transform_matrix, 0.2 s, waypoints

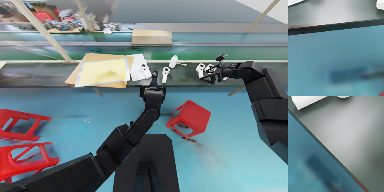R 600 -382 183, 49 52 -70, 73 -68 0, 89. L 488 -29 173, 70 -9 -71, -12 -99 0, 87. Base. Camera 217 25 571, 50 -1 -87, -1 -100 1
right matrix: 0.478 0.731 0.487 0.600 0.516 -0.682 0.518 -0.382 0.711 0.004 -0.704 0.183; gripper: 0.089
left matrix: 0.700 -0.124 0.704 0.488 -0.089 -0.992 -0.086 -0.029 0.709 -0.002 -0.705 0.173; gripper: 0.087
base: 0.000 0.000 0.000

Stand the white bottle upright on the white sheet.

right matrix: 0.477 0.731 0.487 0.600 0.515 -0.682 0.519 -0.382 0.712 0.003 -0.702 0.183; gripper: 0.090
base: 0.009 0.004 0.000
